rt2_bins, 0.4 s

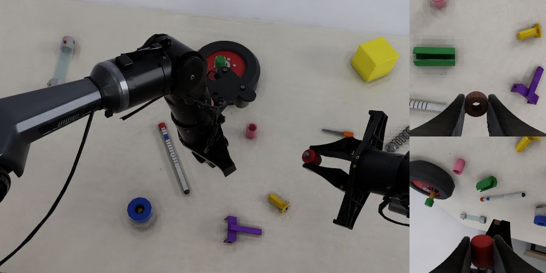R 295 -191 174, 39 70 -60, -92 24 -32, 21. L 315 -29 112, 0 -23 -97, -77 -62 15, 21. Camera 10 -61 722, 48 7 -87, 14 -99 0

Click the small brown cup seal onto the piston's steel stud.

0 128 128 128 128 128 128 255 115 82 175 75 150 173 255
